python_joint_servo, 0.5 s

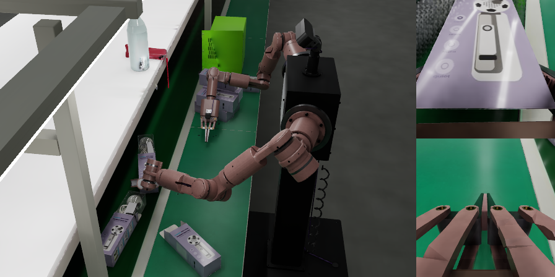R joints -86 64 103 -92 78 94 -79, 367 -246 46, 1 70 -71, 100 -1 0, 0. L joints -133 -89 128 -42 -86 39 69, 574 64 22, 23 -77 -60, -96 -29 0, 80. Camera 114 1551 1291, 11 -82 -56, -99 -14 0
right.servo_j([-1.494, 1.124, 1.796, -1.598, 1.369, 1.645, -1.386])
right.gripper.move(0.000)
left.servo_j([-2.321, -1.545, 2.242, -0.727, -1.493, 0.672, 1.202])
left.gripper.move(0.080)

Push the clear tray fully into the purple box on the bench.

left.servo_j([-2.333, -1.556, 2.264, -0.710, -1.476, 0.666, 1.182])
left.gripper.move(0.072)
